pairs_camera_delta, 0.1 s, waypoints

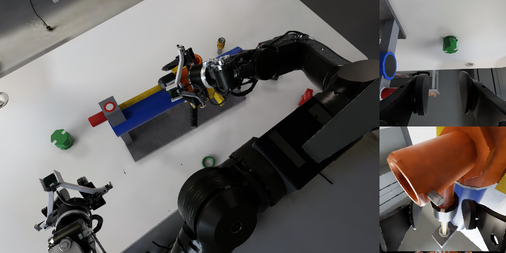R -52 -124 726, -75 -2 66, 35 83 43, 68. L -266 141 622, -37 -30 88, -85 48 -20, 38. Camera 852, 0 -37 -93

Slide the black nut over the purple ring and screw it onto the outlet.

R: position x=-4 y=-8 z=-4 rotation rx=-6.5 ry=+3.6 rz=-0.8 grip=+1 | L: position x=+0 y=+0 z=+0 rotation rx=+0.0 ry=-0.3 rz=+0.6 grip=+1
